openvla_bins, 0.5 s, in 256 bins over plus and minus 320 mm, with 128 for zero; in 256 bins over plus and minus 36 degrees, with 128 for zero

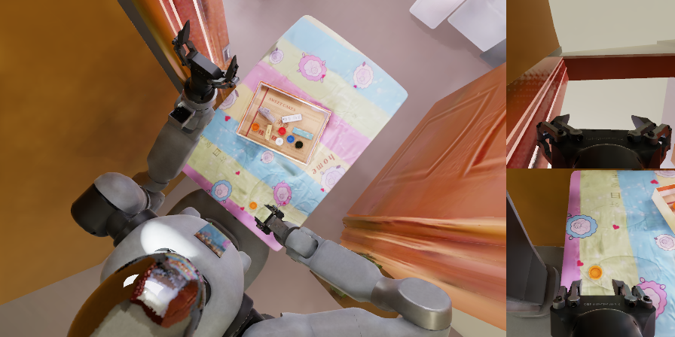R 27 157 1250, -39 -24 89, 65 -75 8, 51. L -75 -232 609, 25 -28 -93, 80 60 4, 102. Camera 1329, 1 -10 -99

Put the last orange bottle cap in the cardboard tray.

121 124 146 128 128 128 126 128 128 128 128 128 128 255
